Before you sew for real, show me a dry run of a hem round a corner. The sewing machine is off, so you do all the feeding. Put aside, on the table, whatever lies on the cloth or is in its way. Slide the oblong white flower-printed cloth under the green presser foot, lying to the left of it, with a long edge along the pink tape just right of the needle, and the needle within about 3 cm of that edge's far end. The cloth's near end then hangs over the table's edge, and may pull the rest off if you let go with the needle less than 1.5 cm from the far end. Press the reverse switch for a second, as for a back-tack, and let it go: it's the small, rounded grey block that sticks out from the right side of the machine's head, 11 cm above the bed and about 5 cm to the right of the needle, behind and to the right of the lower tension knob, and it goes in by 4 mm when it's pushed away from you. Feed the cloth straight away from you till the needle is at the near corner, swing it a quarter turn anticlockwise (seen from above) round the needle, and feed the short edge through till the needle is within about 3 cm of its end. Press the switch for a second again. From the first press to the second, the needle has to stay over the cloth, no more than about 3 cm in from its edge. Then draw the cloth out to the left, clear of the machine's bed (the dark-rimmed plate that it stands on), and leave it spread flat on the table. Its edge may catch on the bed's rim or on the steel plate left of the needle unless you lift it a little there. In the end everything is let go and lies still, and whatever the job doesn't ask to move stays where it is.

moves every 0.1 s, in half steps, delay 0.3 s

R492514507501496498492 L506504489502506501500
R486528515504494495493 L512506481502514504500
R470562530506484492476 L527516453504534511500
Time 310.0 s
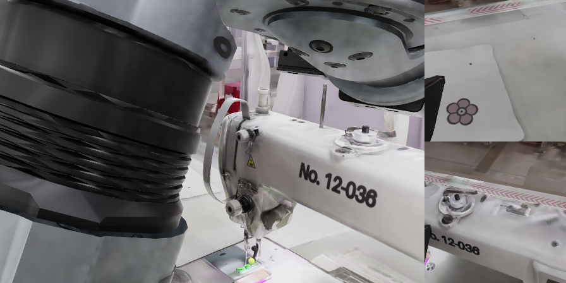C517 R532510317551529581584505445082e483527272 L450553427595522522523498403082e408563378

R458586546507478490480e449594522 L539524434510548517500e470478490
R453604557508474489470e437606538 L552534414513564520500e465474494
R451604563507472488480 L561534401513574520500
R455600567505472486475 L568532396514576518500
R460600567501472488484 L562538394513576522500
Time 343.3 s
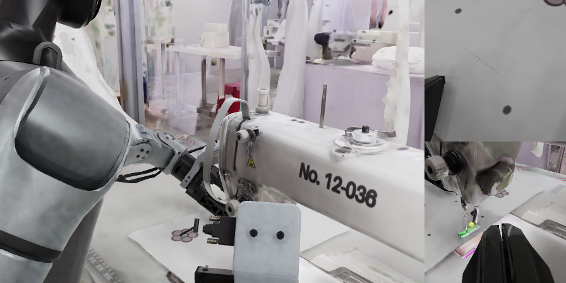C517 R514560346520506598598501480000e459557292 L513585422581556480476499403082e437560408

L509524524498492509500
L514524528498492509500
L519524529498492509500
L523526532498492509500
L527526535498494509500
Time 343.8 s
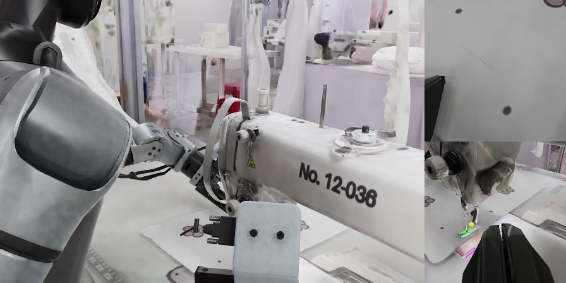C517 R514560346520506598598501480000e459557292 L518585425581556481477499403082e443558409

L522526534498494509500
L517526530498494509500
L506526519498494509500
L496526512498494509500
L491526506498494509500
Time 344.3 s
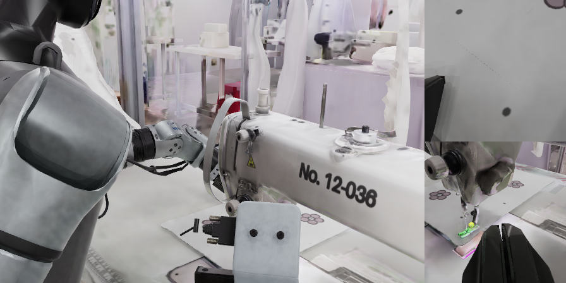C517 R514560346520506598598501480000e459557292 L525585431581556482478499402082e451553411

L489524504498494509500
L489524504497494510500
L489524504498494509500
L489524504498494509500
L489524504500494510500
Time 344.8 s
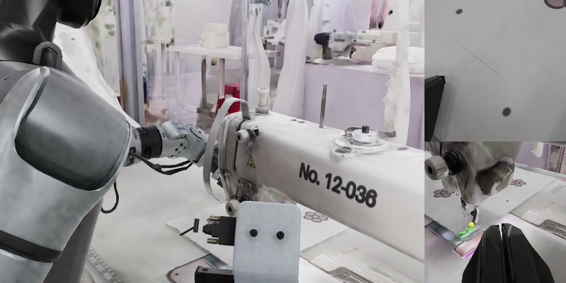C517 R514560346520506598598501480000e459557292 L526585432581555481478499402082e453552411

L489524504498494509500
L489524504498494509500
L489524504498494509500
L489524504498494509500
L489524504498494509500
L479522502497492510500
L470522500497488510500
L449520502497478510500
L435522504494472511500
L426520505494466511500
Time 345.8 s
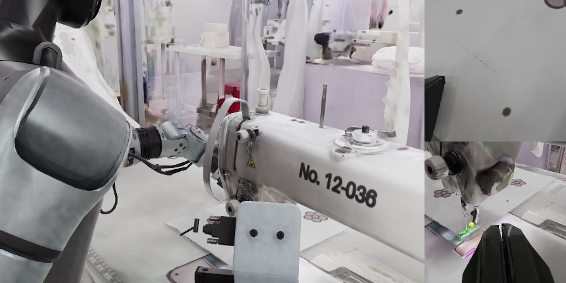C517 R514560346520506598598501480000e459557292 L525585432582555483480500402082e451553410

L424520506494464511500
L422520504494464511500
L422520504494464511500
L424520501494462511500
L426520500494462511500
